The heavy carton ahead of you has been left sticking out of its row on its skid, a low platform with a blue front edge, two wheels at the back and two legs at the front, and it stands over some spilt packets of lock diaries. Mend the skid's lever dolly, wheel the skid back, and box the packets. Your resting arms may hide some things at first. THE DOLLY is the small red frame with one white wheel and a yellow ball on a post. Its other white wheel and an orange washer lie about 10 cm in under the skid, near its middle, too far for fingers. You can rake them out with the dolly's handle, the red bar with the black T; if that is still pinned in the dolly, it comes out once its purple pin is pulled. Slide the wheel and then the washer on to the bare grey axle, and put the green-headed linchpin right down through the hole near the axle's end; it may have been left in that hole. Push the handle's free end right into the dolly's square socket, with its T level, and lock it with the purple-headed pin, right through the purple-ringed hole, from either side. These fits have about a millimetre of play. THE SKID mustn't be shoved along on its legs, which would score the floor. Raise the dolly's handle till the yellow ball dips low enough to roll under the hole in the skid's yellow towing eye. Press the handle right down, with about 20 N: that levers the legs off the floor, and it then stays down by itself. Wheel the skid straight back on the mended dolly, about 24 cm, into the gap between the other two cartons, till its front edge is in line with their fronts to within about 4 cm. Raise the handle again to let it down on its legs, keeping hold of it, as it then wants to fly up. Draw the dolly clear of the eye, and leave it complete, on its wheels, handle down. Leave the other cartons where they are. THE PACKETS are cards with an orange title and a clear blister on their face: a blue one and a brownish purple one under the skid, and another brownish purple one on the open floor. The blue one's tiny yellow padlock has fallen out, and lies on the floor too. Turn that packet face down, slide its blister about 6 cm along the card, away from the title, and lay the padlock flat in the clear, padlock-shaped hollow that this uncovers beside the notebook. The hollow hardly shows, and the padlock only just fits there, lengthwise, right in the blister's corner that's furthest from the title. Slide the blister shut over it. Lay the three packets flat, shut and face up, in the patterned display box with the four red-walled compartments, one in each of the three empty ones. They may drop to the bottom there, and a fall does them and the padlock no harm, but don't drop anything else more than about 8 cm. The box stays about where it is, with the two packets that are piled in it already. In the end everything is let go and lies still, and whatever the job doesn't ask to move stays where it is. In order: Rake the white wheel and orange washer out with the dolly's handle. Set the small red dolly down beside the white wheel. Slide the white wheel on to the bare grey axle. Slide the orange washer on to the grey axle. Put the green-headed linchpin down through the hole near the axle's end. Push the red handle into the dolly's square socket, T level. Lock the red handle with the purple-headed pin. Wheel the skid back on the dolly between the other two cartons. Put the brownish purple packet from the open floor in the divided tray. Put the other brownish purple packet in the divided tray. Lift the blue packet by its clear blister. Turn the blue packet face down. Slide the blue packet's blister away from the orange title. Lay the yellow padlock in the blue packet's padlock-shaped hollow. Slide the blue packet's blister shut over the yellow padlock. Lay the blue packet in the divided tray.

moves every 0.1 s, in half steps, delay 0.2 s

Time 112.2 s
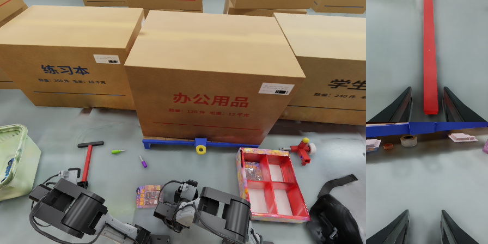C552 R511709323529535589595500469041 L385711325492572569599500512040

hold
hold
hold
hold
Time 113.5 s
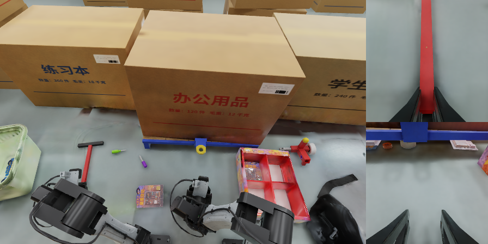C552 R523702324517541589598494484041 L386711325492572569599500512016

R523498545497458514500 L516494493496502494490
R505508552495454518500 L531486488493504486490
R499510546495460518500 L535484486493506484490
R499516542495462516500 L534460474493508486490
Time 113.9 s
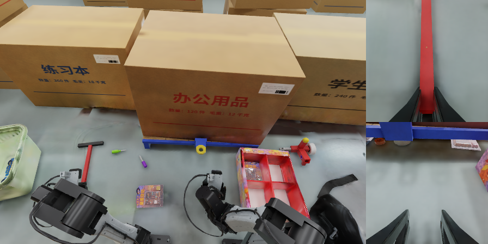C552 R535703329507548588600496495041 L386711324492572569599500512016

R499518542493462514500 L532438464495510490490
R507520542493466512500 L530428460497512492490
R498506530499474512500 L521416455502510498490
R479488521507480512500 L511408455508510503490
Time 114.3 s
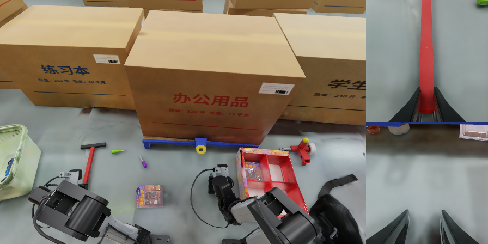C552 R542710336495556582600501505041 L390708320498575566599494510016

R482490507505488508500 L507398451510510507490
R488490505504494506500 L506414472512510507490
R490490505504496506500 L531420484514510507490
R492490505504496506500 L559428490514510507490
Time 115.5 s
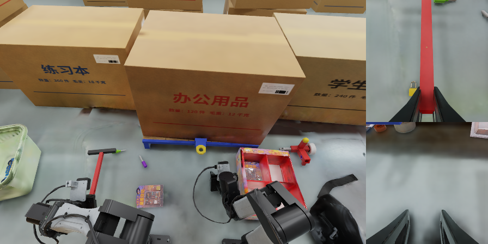C552 R540711339485556581599506514041 L413690304497577563600498507016

L577482513509502489490
L579486511507500488490
L595488508507500488490
L574488505505498490490
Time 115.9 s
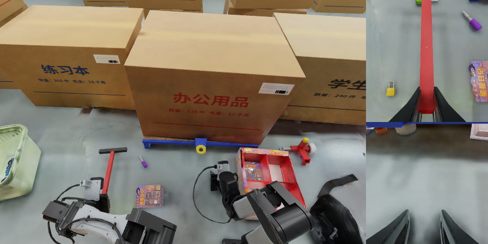C552 R540710339485556582599506514041 L425689305499577564600496506016

L574488505506500494490
L579488507506502498490
L585490509506504500490
L587486508508510501490
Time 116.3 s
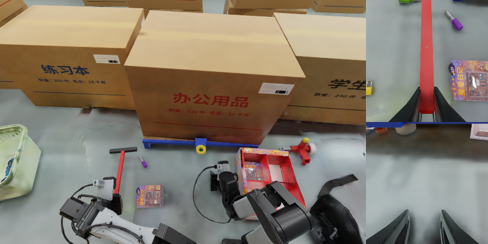C552 R540710339485556582599506514041 L438689305501577564600495504016

L587486510508514501490
L589486510508516501490
L569488508508512501490
L564490504506502498490
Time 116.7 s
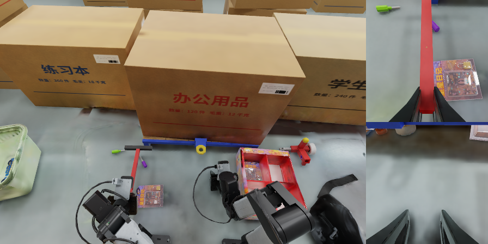C552 R540710339485555582599506514041 L451688306503575566600501495016

L564492502504494494490
L576488505506496494490
L545486507506484494490
L529486514507468492490
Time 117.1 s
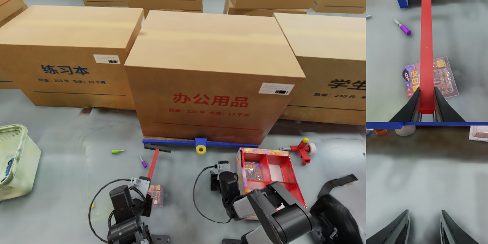C552 R541710339486555582599506513041 L466688306512575565598503478016

L530482524511460491490
L556480528515468491490
L536476532517466489490
L532484538519462485490
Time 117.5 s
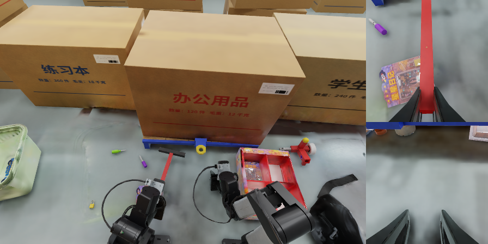C552 R541710339486555582599506513041 L480690303517578560596502471016

L542490537521468483490
L570506530519486483490
L562504526515490483490
L548516531519490479490
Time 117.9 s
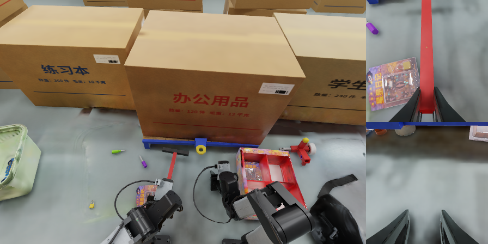C552 R541710339486555582599506513041 L487694304511577563598503479016

L542528537523494477490
L538536534521500479490
L530516534515504487490
L529488540513506491490
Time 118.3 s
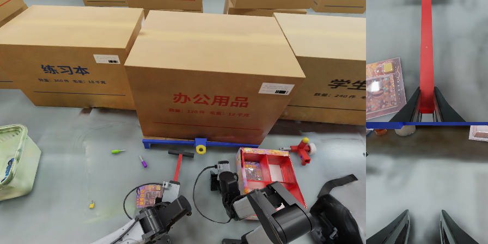C552 R541710339486555582599506513041 L490703306512576564598501480016

L529474548513506491490
L527474548512506493490
L527474548511506491490
L529470550511506491490
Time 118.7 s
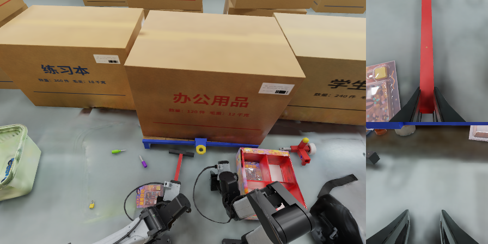C552 R541710339486555582599506513041 L491705310512574566598501481016

L534466556513506489490
L538462560515508487490
L538456568515506487490
L541452574517506487490
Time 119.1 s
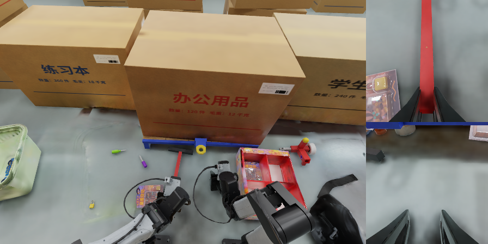C552 R541710339486555582599506513041 L490707314510576565598503481016

L538452560517506487490
L536456558517506487490
L530458556515504489490
L526460556513502489490
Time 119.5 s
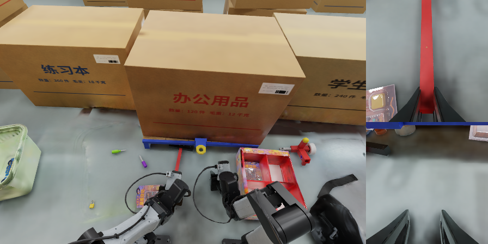C552 R541710339486555582599506513041 L491707320510576565598503482016

L527458548513502489490
L529458546515504489490
L527462544513502491490
L523464547513502491490
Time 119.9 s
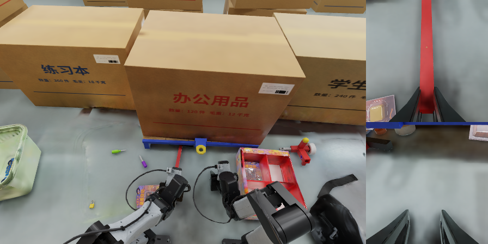C552 R541710339486555582599506513041 L492707323509576565598503482016

L523462549513500491490
L523462549513500491490
L525462543513502491490
L522462537513504491490
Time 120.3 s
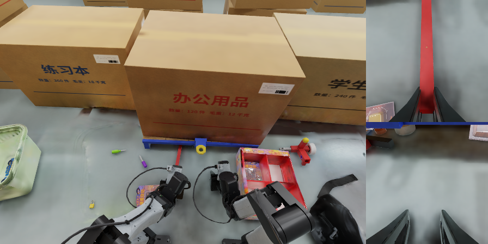C552 R541710339486555582599506513041 L492708326508576564599503484016

L522462533513504491490
L522464531513502491490
L522462531513502491490
L522462531513502491490
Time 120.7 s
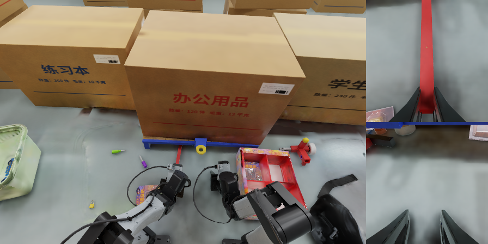C552 R541710339486555582599506513041 L492707327508576564599503483016

L520466527511502491490
L513478517510502493490
L505492508
hold
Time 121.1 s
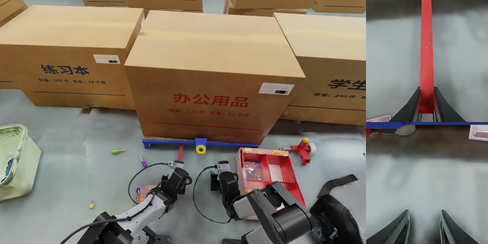C552 R541710339486555582599506513041 L495704330511573568599501483016

hold
L498502496
L498504496
L498504496
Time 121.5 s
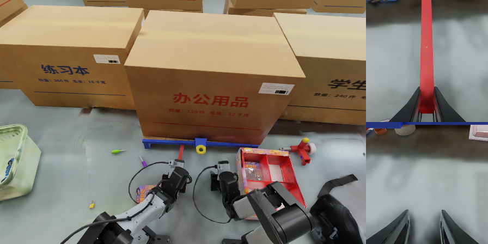C552 R541710339486555582599506513041 L495702331512571569598500482016

L498504496
L498504496
L498504496
L498504496
L498504496
L498502496
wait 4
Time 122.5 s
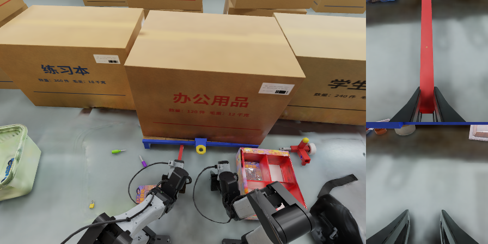C552 R541710339486555582599506513041 L495703331512571569598500482016

hold
L505500508500502500490
L509496515502504500490
L510496527
L510496537
L515490547
L520482555508502495490
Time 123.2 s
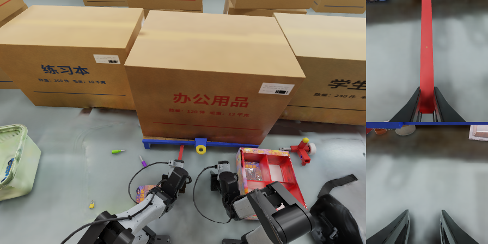C552 R541710339486555582599506513041 L495704332512572568598501482016

L524478561510502495490
L522480565510502495490
L522484567508502497490
L521484571508502497490
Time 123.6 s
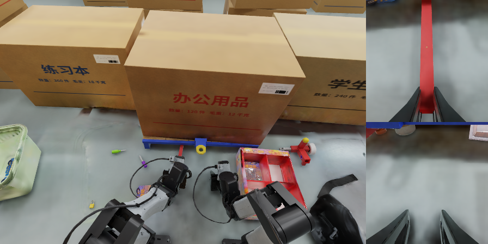C552 R541710339486555582599506513041 L496705338512572568598501482016

L521486571508502497490
L519486571508502495490
L518488569506502496490
L518490569506502498490
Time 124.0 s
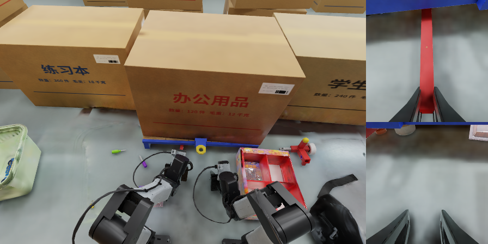C552 R541710339486555582599506513041 L497705345511572568598501483016

L518490569506502498490
L518492569506502498490
L513492551
L510492535
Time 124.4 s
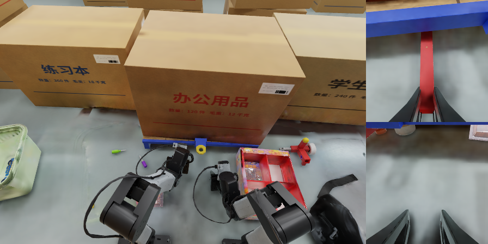C552 R541710339486555582599506513041 L499705355511572569599501483016

L509506521500500498490
L509522517496500498490
L507520518
L507510516
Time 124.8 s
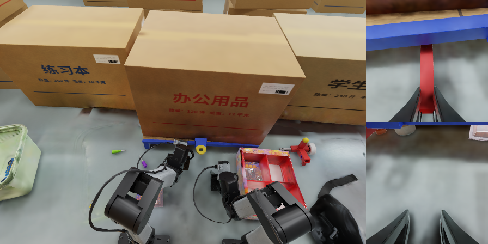C552 R541710339486555582599506513041 L499706357511572569599501483016

L511498517
L515494517504496496490
L525496514
L533496514504498498490
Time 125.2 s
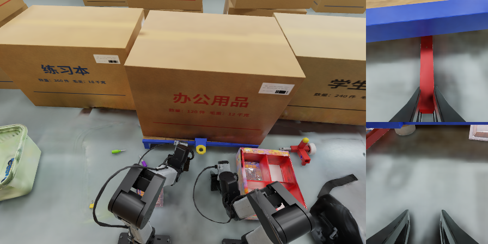C552 R541710339486555582599506513041 L499708357511574567599501483016

L531496514
L523496515504500500490
L509500517502498498490
L507504518
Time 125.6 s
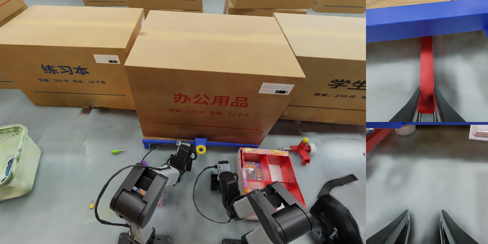C552 R541710339486555582599506513041 L502708357511573567598501483016

L507512518498498498490
L509518515496498498490
L511514515
L509510511
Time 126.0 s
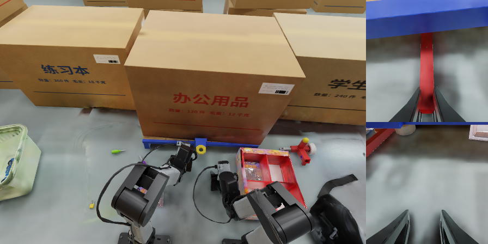C552 R541710339486555582599506513041 L502710357511574567598501483016

L506512500
L505512490494498500490
L503512478492498501490
L498514466492496501490
L495514452490496503490
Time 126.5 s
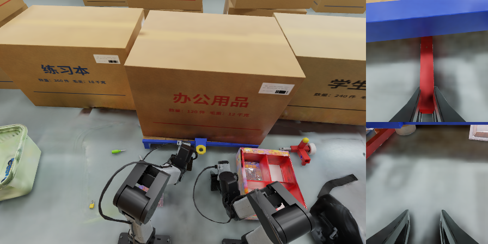C552 R541710339486555582599506513041 L503710358511574567599500483016

L490514444488496503490
L488514441486496503490
L488516439486496503490
L486518433484496503490
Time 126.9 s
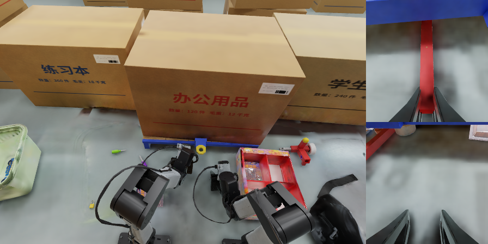C552 R541710339486555582599506513041 L503710353511574566599500484016

L483520429484494505490
L481522423484492505490
L479524417484490505490
L476526411482488505490
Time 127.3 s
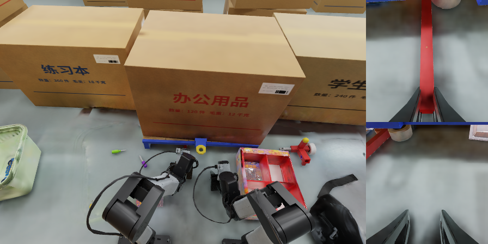C552 R541710339486555582599506513041 L502709346511575565599499485016

L474526407482486505490
L472528402480484507490
L469530398480482507490
L467530398483480509490
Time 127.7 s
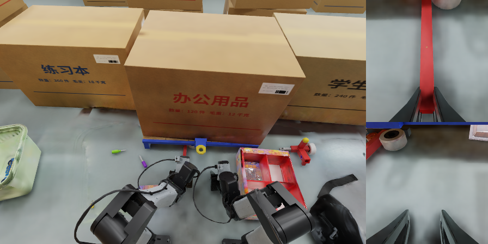C552 R541710339486555582599506513041 L502708334510575565599497488016

L465532396483478509490
L463532398483478509490
L462530400483476509490
L464530404483476509490
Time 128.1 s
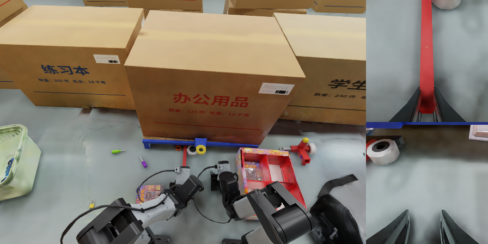C552 R541710339486555582599506513041 L503708323509576565600495493016

L464530406485476511490
L468528410485480511490
L472524412485484511490
L479520419485486511490
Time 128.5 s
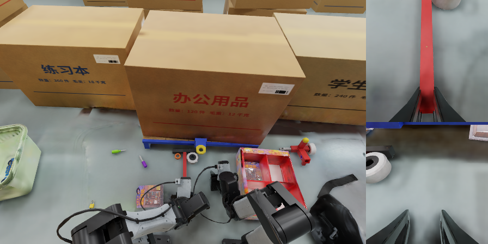C552 R541710339486555582599506513041 L504708311507576565600493498016

L483518429485490511490
L486516441485490511490
L483516457485492511490
L483516461485494513490
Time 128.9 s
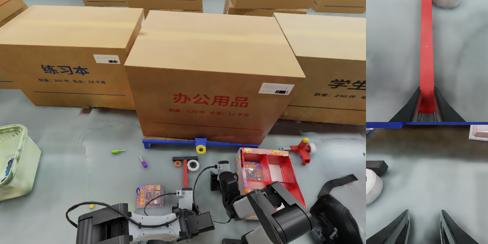C552 R541710339486555582599506513041 L506709301506576564600493499016

L486518463485496513490
L487518461485498513490
L488516463485498513490
L490516463485500513490
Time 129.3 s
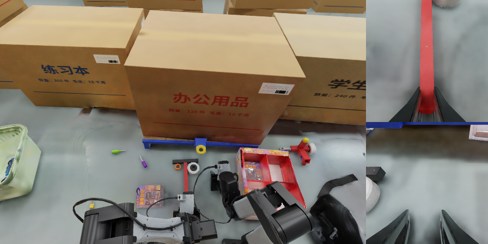C552 R541710339486555582599506513041 L506709298505576564600493500016

L492516462485500513490
L494516462485500513490
L492516466485500511490
L490514473485500511490
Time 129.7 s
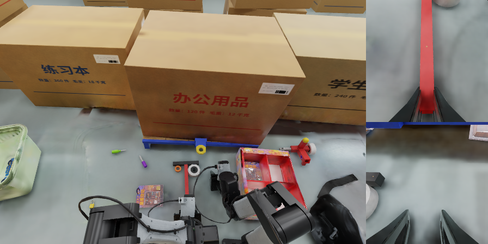C552 R541710339486555582599506513041 L507709295504576564600494500016

L488514477485500511490
L488514477485500511490
L488514477485500511490
L488516477485500511490
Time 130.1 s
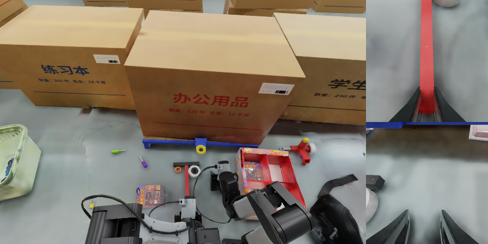C552 R541710339486555582599506513041 L507709294504576564600495500016

L487516479487500511490
L487516481487500509490
L487514483486500507490
L491512487488500503490
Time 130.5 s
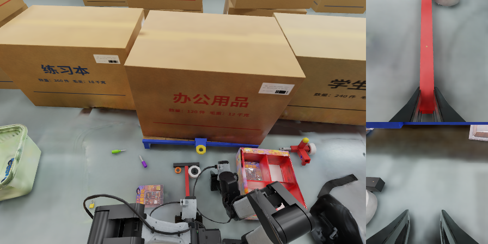C552 R541710339486555582599506513041 L507709294502577564600497500016

L493512488490500503490
L494508492494498500490
L496506496
L496504498
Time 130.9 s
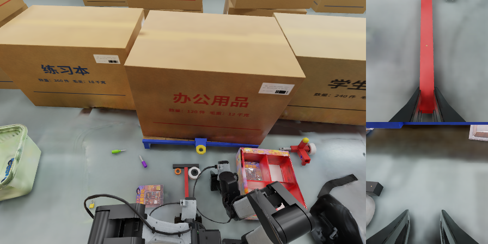C552 R541710339486555582599506513041 L506711292501580560600499500016

hold
L498500504
L498498506
L498498506
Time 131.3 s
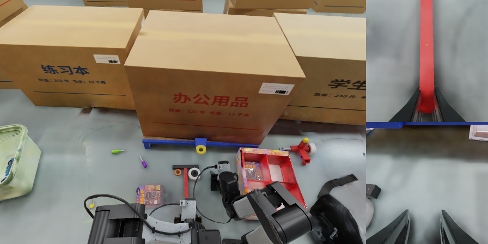C552 R541710339486555582599506513041 L506711291500582558600499500016

L499498508
L499498508
L498498506
L498498506
R505494488492500497516 L499496512504506504490
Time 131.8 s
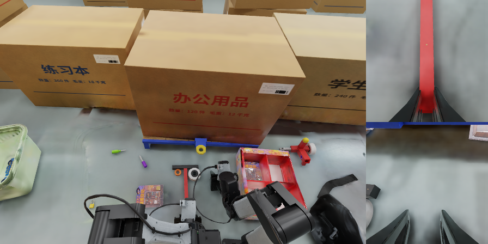C552 R541710339486555582599506513041 L506711291501582558600499501016

R508488475482500493516 L501494518504512506490
R508460475482500493509 L498494524504510506490
R507444478482498493500 L496492528504506504490
R505448478479498491500 L494492528504504504490
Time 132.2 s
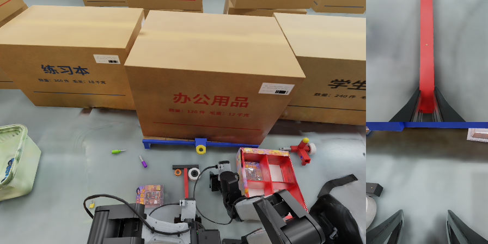C552 R541705337486557581599505513056 L506711292501582558600499499016

R514454473473492490500 L493492520504502502490
R524458468469486488500 L495492514
R526464470471484488500 L497492510504500502490
R533466482479484489500 L482482507503500510490
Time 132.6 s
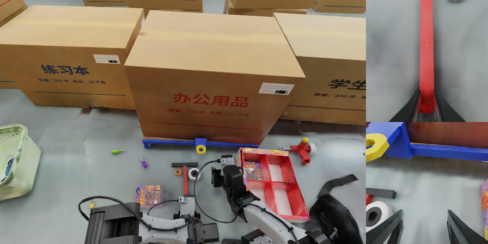C552 R543691337486559579599504514056 L505711294501581558600498500016

R542472491485484491500 L470472506503500516490
R554468503492486495500 L456464505501500522490
R534468504498486496500 L464464506501500520490
R535468510500488496500 L481450509503500514490
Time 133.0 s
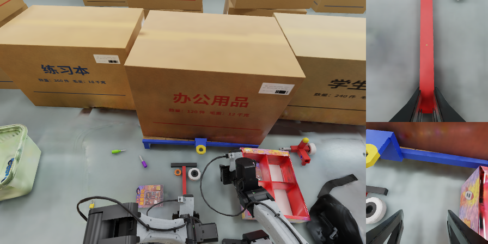C552 R553686337488565575599501515056 L503711294498582557600502500016

R543476511500490496500 L497436512506502506490
R565474516500496496500 L509422513508502499490
R549480515500494496500 L511428517512502497490
R547484513498492496500 L518442523516502495490
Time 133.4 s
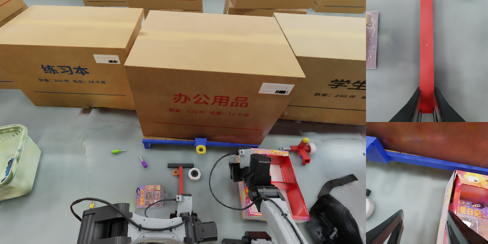C552 R561682338489565575599500515056 L501707292495584553600506501016

R553488513496494494500 L518458525518502493490
R571490513494498494500 L526462526517502489490
R553490513496496496500 L528462526517502489490
R553492511494496496500 L528462526517512491490
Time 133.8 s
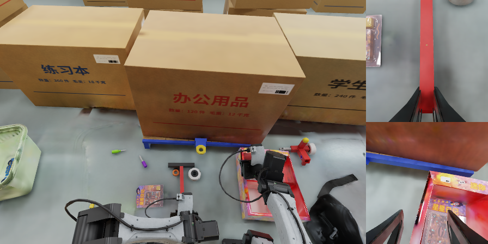C552 R573681339493567574599497512056 L501704292496585552600504501016

R557492510494496496500 L528460526518522495490
R573492511492500497500 L526460524518530497490
R555492511494498496500 L520462525518528501490
R553494509492498497500 L512466525518530501490
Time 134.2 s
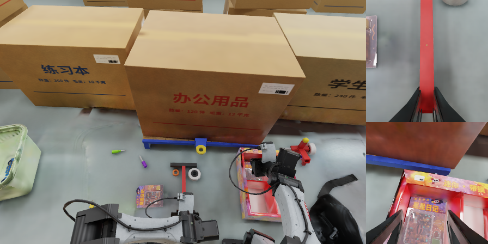C552 R585681341498569572600495508056 L503703292500585552600502497016

R559496508492498499500 L508466524518534501490
R575498509490500499500 L508464524516538499490
R559498506492500499500 L510464523518532499490
R553498507492498499500 L512464523518532499490
